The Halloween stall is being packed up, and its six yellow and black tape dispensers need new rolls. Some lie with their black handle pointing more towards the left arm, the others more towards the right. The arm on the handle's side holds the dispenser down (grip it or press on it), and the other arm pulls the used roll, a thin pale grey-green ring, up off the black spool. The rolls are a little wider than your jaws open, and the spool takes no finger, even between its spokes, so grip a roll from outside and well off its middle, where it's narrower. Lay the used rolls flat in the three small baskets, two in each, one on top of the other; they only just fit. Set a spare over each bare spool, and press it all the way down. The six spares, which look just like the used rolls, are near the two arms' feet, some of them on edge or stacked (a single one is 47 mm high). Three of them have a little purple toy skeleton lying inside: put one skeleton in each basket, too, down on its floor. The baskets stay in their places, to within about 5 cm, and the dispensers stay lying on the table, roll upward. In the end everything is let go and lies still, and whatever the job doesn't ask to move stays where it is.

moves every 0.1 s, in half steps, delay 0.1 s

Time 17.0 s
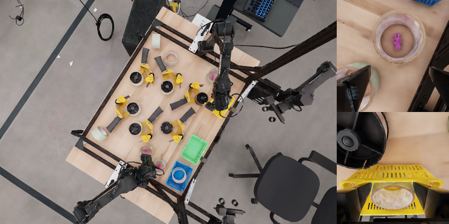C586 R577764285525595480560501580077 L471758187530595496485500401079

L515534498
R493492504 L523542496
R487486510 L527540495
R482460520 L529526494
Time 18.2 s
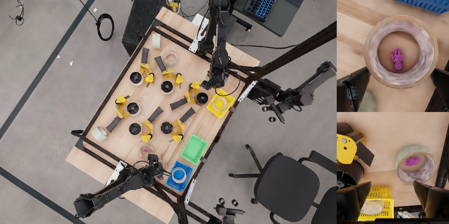C586 R567754318517597485561501579079 L479767185530595496484500401079

R480512588506502506500
R488508558
R492508537
R498504515
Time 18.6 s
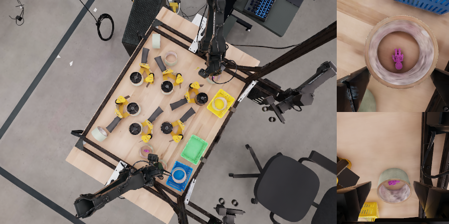C586 R564756334514598488562501578079 L479766185530595496484500401079

R500502507
hold
hold
hold
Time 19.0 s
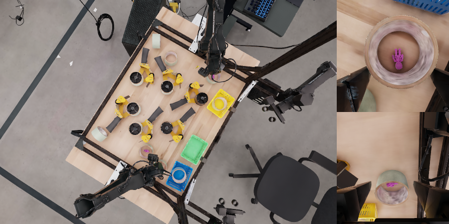C586 R564756335514598487562501579079 L479766185530595496484500401079

R504516495 L500480500
R509534492503500501500 L497462499
R517544485 L501432502501498497490
R524542481 L502416503
R524528481 L505434536501494495490
